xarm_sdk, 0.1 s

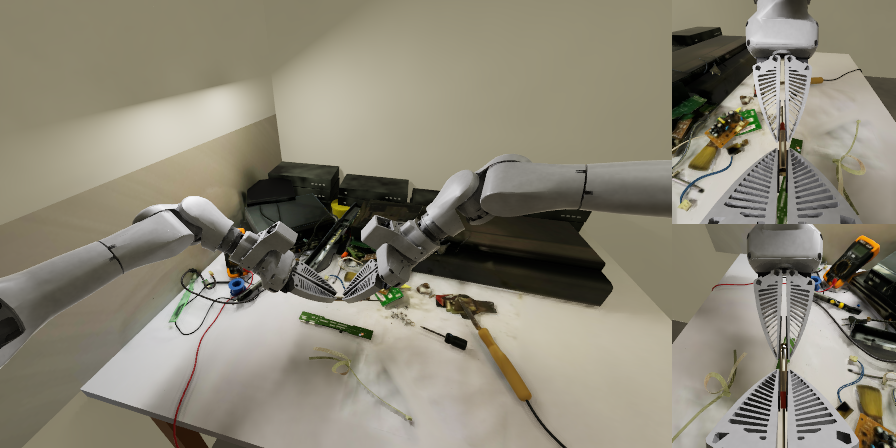R 327 -2 103, 3 61 -79, 100 -5 1, 9. L 329 43 103, -5 -81 -59, -100 6 0, 9. Base. Camera -115 28 586, 84 0 -54, 0 -100 0
right.set_servo_cartesian([327.2, -1.9, 102.8, 179.6, -37.8, 87.7])
right.set_gripper_position(61)
left.set_servo_cartesian([328.9, 43.0, 102.5, -180.0, -54.1, -93.5])
left.set_gripper_position(65)
base.move(0.0, 0.0, 0.0)

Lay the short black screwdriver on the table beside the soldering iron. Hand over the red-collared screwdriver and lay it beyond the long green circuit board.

right.set_servo_cartesian([327.2, -2.5, 102.0, 179.7, -37.7, 87.5])
right.set_gripper_position(0)
left.set_servo_cartesian([328.1, 42.8, 102.7, -180.0, -54.1, -93.6])
left.set_gripper_position(257)
base.move(0.0, 0.1, 0.0)
